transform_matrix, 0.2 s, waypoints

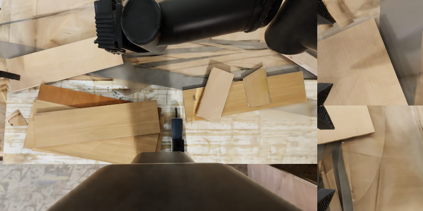R 424 133 89, 36 6 -93, -3 -100 -8, 103. L 310 709 10, 1 -12 -99, -14 -98 12, 103. Camera 146 14 561, 5 -2 -100, 0 -100 2
right matrix: 0.933 -0.031 0.358 0.424 -0.057 -0.996 0.062 0.133 0.355 -0.078 -0.932 0.089; gripper: 0.103
left matrix: 0.989 -0.144 0.014 0.310 -0.141 -0.983 -0.120 0.709 0.031 0.117 -0.993 0.010; gripper: 0.103

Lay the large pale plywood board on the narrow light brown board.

right matrix: 0.943 -0.114 0.314 0.434 -0.137 -0.989 0.052 0.125 0.304 -0.092 -0.948 0.079
left matrix: 0.990 -0.143 -0.021 0.302 -0.144 -0.983 -0.112 0.698 -0.005 0.114 -0.993 -0.016
